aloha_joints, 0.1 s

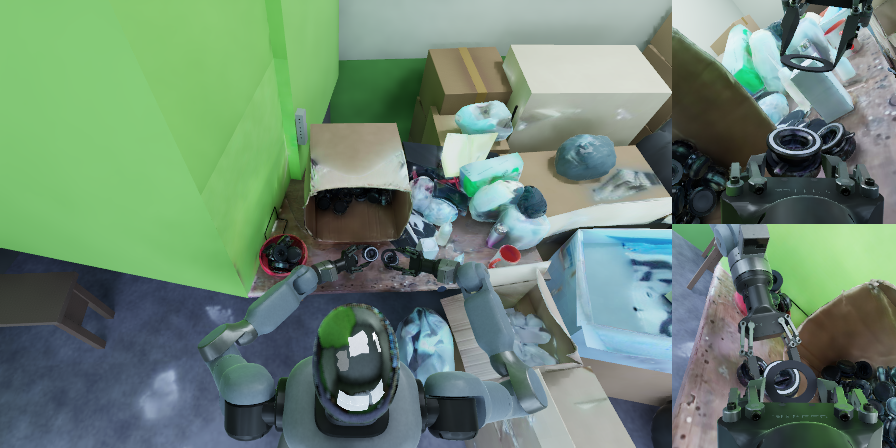R joints -45 45 15 86 2 26 -52, 545 -164 166, 44 82 -37, 73 -9 68, 56. L joints 25 -63 26 -76 0 -9 17, 601 -93 95, 52 -81 -27, -73 -27 -62, 60. Camera -135 27 1369, 56 1 -83, 1 -100 0
[0.445, -1.105, 0.460, -1.323, 0.007, -0.150, 0.290, 0.58, -0.783, 0.792, 0.255, 1.508, 0.030, 0.455, -0.899, 0.55]

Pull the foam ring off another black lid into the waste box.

[0.513, -1.122, 0.431, -1.367, -0.079, -0.055, 0.264, 0.43, -0.933, 0.726, 0.348, 1.595, 0.048, 0.409, -0.815, 0.50]
